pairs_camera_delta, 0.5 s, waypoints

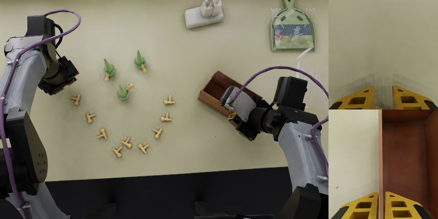R 186 15 851, -44 -9 89, 54 -82 18, 3. L -277 -72 886, -2 20 98, 81 -57 13, 14. Camera 882, 2 -20 -98

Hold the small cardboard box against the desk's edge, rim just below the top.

R: position x=+2 y=-12 z=-55 rotation rx=+0.7 ry=+0.5 rz=-0.1 grip=-1 | L: position x=+0 y=+1 z=+10 rotation rx=-0.2 ry=-0.3 rz=+0.1 grip=-1
